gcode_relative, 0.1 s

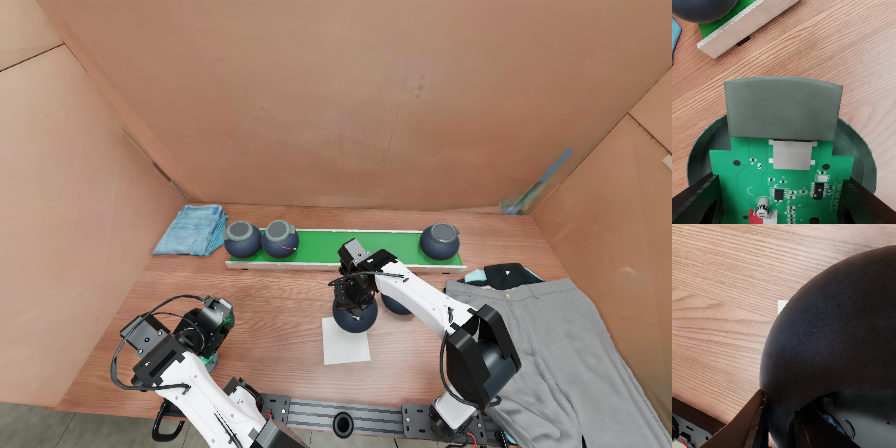R 250 24 135, -6 39 -92, 17 -90 -40, 14. L 172 347 180, 68 1 -73, -37 -85 -37, 56. Camera -46 13 850, 64 5 -76, 6 -100 -1

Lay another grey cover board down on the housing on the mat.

T1 G91 G1 X-9.8 Y1.1 Z-1.0 A0.0 B0.1 C4.1 S0.0
T2 G91 G1 X4.3 Y-13.5 Z4.8 A1.1 B-3.0 C-2.6 S44.7
